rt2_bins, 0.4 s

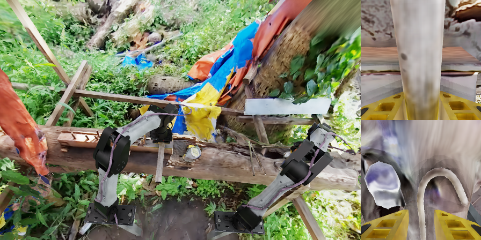R 297 -581 45, -5 -4 -100, -100 -6 5, 25. L 331 86 78, 3 0 -100, 2 -100 0, 26. Camera -135 -11 971, 56 1 -83, 6 -100 2

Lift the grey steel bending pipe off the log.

0 124 131 115 131 130 128 190 128 129 128 129 128 128 255
